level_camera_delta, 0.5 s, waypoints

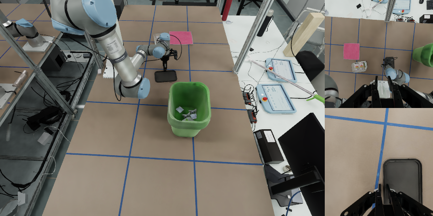R 12 1000 1096, 0 100 0, 7 0 -100, 20. L 87 490 1175, 0 100 0, 2 0 -100, 35. Camera 1021, -1 82 57, 100 1 0

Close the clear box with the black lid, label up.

R500506499500499500480 L500500500500500500499
